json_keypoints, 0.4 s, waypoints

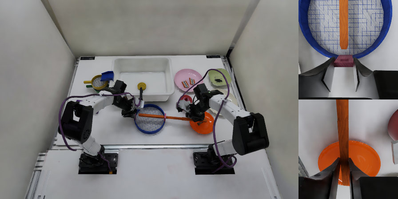R 213 -227 62, 1 30 -95, 100 -10 -2, 14. L 248 116 66, -7 -69 -72, -99 10 0, 32. Camera -201 36 959, 52 0 -85, -1 -100 0
{"right": {"points": [211.0, -263.2, 176.3, 195.9, -225.3, 62.1, 229.5, -228.7, 61.6]}, "left": {"points": [256.5, 198.3, 152.3, 222.4, 118.3, 65.7, 274.1, 113.1, 65.7]}}

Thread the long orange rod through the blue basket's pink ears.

{"right": {"points": [214.5, -260.7, 175.2, 207.1, -220.0, 62.1, 227.0, -222.0, 61.9]}, "left": {"points": [256.5, 198.4, 152.3, 226.0, 117.9, 65.7, 270.6, 113.4, 65.7]}}
